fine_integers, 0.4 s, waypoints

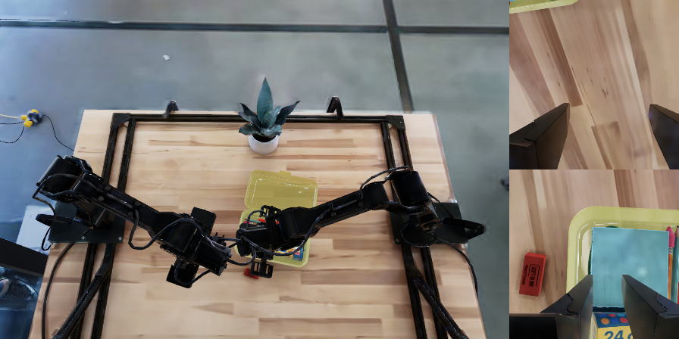R -77 7 72, 10 32 -94, 99 -16 5, 19. L -102 165 121, 13 -5 -99, -94 31 -14, 55. Camera -301 26 1046, 42 -1 -91, 0 -100 1
-7746,658,7209,-22259,-19044,-4344,1873,-10186,16517,12113,-17981,24727,-1747,5526

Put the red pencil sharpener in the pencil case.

-12123,-3303,5922,-19646,-17504,-7797,1838,-10179,16512,12116,-17971,24716,-1735,5492
